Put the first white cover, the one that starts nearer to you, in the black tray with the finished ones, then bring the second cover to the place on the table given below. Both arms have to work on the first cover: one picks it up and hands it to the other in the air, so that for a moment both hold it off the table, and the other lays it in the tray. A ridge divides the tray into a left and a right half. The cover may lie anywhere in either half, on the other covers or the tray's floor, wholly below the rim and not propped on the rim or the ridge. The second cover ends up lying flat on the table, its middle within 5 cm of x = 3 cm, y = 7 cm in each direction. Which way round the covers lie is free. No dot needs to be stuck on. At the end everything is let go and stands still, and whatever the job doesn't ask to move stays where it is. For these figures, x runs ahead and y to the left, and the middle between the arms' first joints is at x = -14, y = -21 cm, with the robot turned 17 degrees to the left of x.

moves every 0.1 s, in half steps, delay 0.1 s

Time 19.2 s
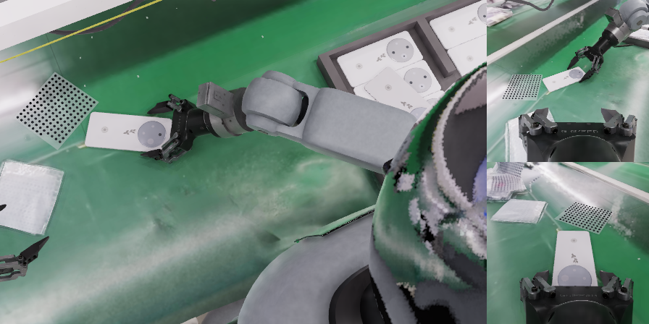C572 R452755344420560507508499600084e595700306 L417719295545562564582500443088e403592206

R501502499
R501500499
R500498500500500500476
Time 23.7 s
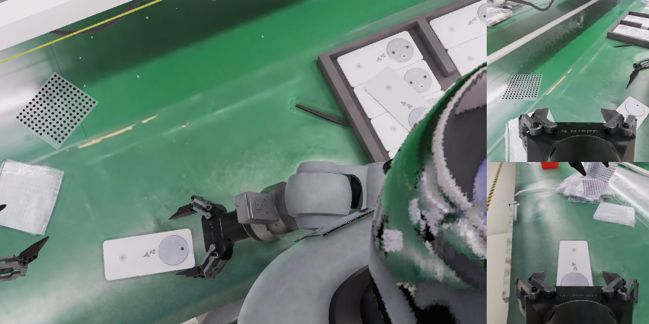C572 R469740287422561487484500599093e618697296 L417719295545562564582500443088e403592206

R503452506
R500466506e502476566
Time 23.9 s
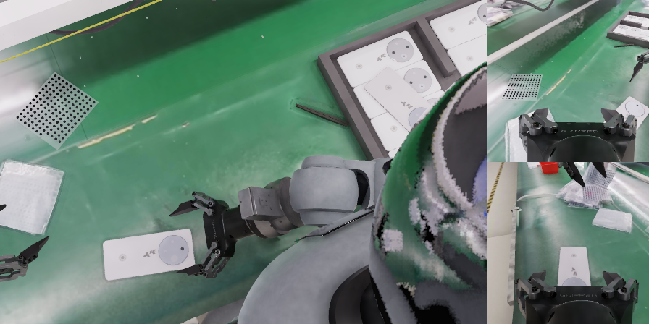C572 R470735287421560487484500599093e619695299 L417719295545562564582500443088e403592206

R499482504e499480561
R500488503
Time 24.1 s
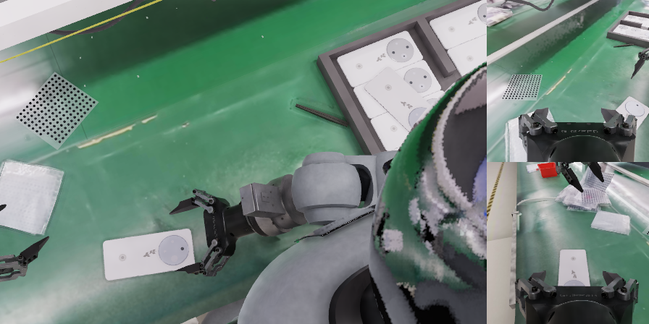C572 R470734288421561488484500599093e619694303 L417719295545562564582500443088e403592206

R497490497
R497490500
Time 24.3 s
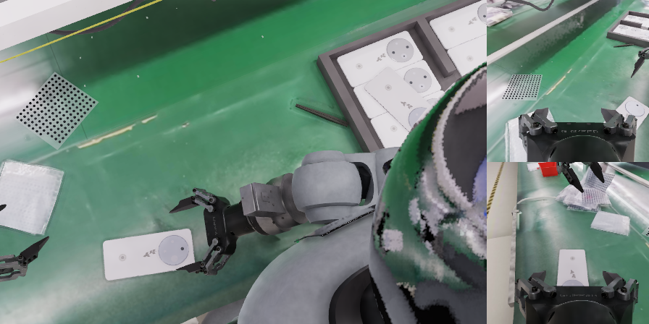C572 R470734288421561487484499599093e619693305 L417719295545562564582500443088e403592206

R497490500
R497490500
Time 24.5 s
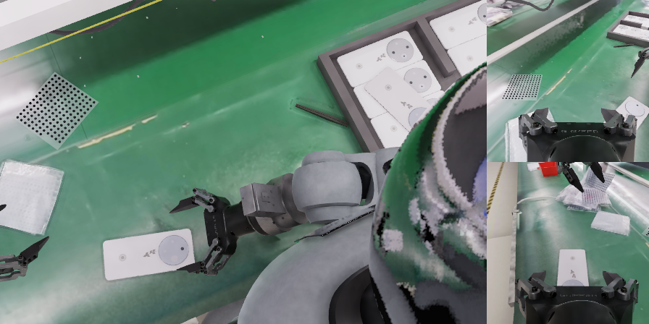C572 R470734288421560487484500599093e619693305 L417719295545562564582500443088e403592206

R497494500
R499496501
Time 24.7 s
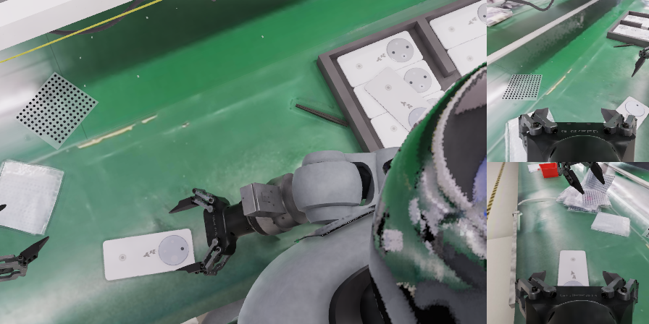C572 R470733288421560487484499599093e619693305 L417719295545562564582500443088e403592206

hold
hold
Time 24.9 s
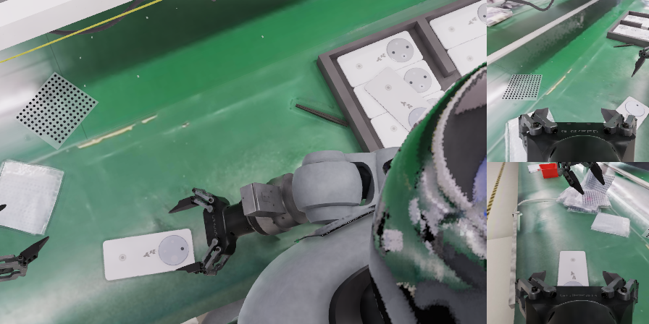C572 R470733288421560487484499599093e619693305 L417719295545562564582500443088e403592206

hold
hold
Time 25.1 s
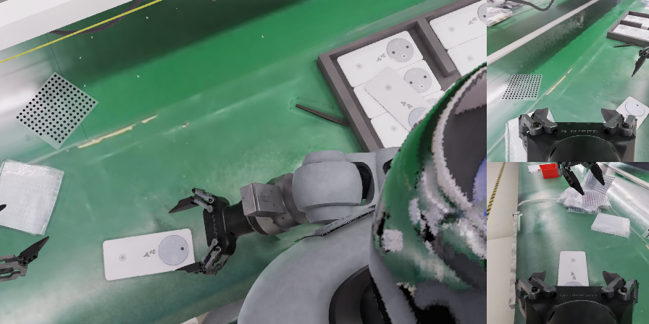C572 R470733288421560487484499599093e619693305 L417719295545562564582500443088e403592206

hold
hold
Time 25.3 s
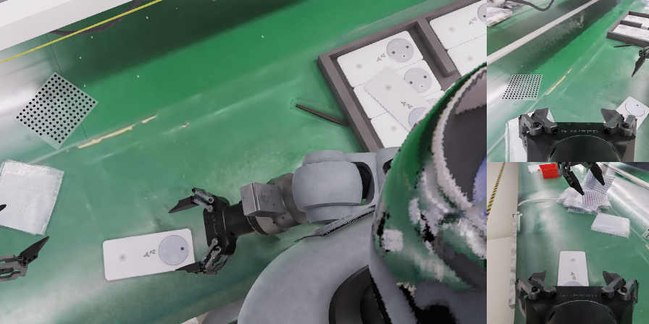C572 R470733288421560487484499599093e619693305 L417719295545562564582500443088e403592206

hold
hold
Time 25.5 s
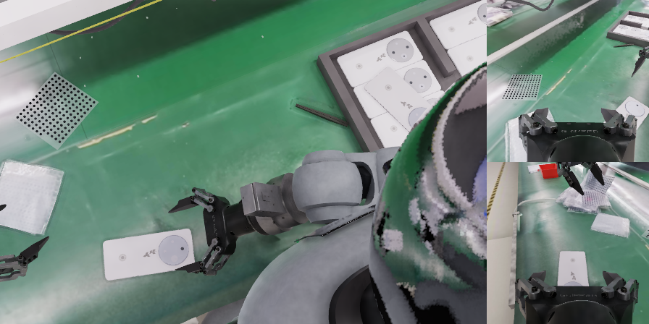C572 R470733288421560487484499599093e619693305 L417719295545562564582500443088e403592206

hold
hold
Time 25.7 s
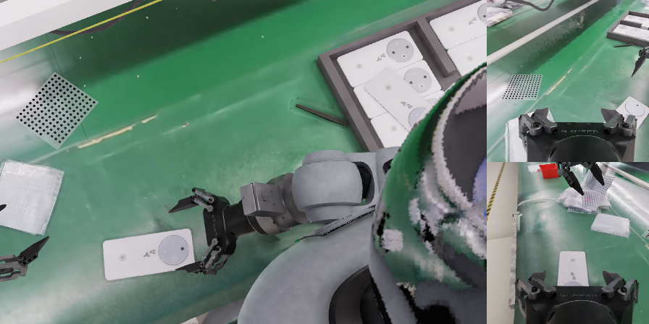C572 R470733288421560487484499599093e619693305 L417719295545562564582500443088e403592206

hold
hold
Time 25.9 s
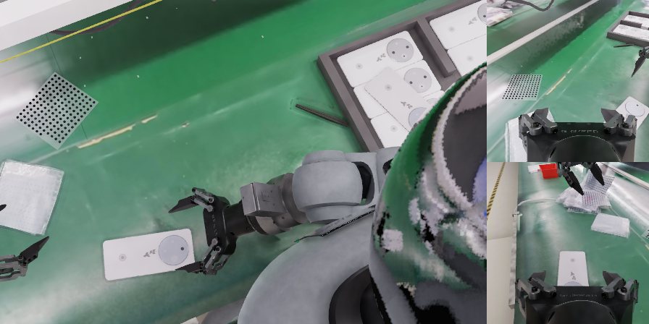C572 R470733288421560487484499599093e619693305 L417719295545562564582500443088e403592206

hold
hold
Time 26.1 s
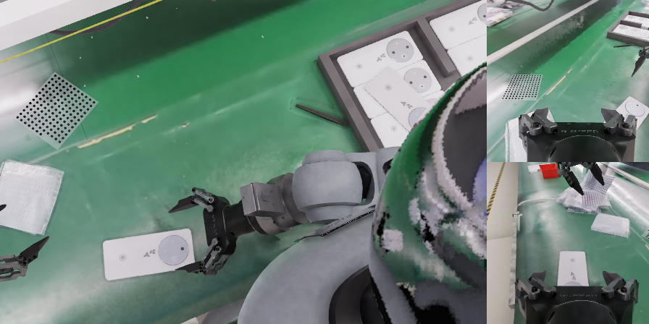C572 R470733288421560487484499599093e619693305 L417719295545562564582500443088e403592206

done
